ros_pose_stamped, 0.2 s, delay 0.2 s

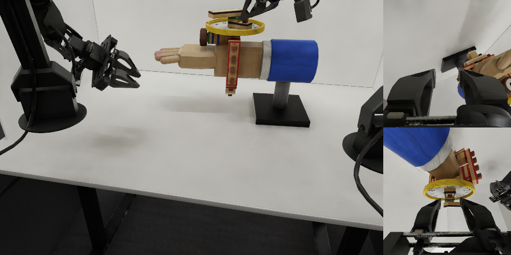R 445 -51 312, 27 64 -72, -91 41 2, 49. L 244 224 178, 45 -63 -64, 88 18 44, 30. Camera -451 -73 476, 84 17 -52, 20 -98 0
right_pose: {position: {x: 0.4450, y: -0.0513, z: 0.3125}, orientation: {x: -0.499, y: 0.783, z: 0.210, w: 0.307}}
right_gripper: {position: 0.0489}
left_pose: {position: {x: 0.2441, y: 0.2244, z: 0.1776}, orientation: {x: 0.635, y: 0.644, z: -0.071, w: 0.420}}
left_gripper: {position: 0.0296}

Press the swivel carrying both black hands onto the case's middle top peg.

right_pose: {position: {x: 0.4330, y: -0.0778, z: 0.3861}, orientation: {x: -0.498, y: 0.782, z: 0.208, w: 0.311}}
right_gripper: {position: 0.0504}
left_pose: {position: {x: 0.2441, y: 0.2244, z: 0.1775}, orientation: {x: 0.635, y: 0.645, z: -0.071, w: 0.420}}
left_gripper: {position: 0.0303}
